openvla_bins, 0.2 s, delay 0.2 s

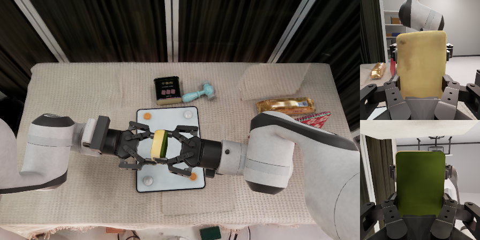R -50 69 668, -99 -16 5, -17 90 -39, 60. L -65 82 702, 99 15 -2, -14 91 -39, 59. Camera 847, 3 -39 -92

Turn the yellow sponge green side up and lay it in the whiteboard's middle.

128 128 128 128 128 128 59 128 128 128 128 128 128 255
